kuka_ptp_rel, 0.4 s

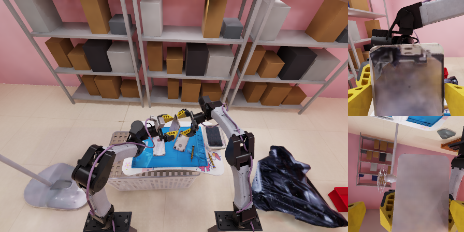R joints 15 130 123 -70 -70 93, 411 -37 233, -18 92 -34, -96 -24 -16, 93. L joints -25 105 56 60 49 -2, 377 1 274, 27 -95 12, -95 -29 -10, 78. Camera -103 13 897, 66 -2 -75, -1 -100 2

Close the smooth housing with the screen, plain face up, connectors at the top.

R: PTP_REL {A1 0.04, A2 0.06, A3 -0.41, A4 0.80, A5 0.04, A6 -0.14}
R: GRIP(94.0)
L: PTP_REL {A1 0.01, A2 0.04, A3 0.08, A4 -0.11, A5 0.09, A6 0.01}
L: GRIP(73.7)
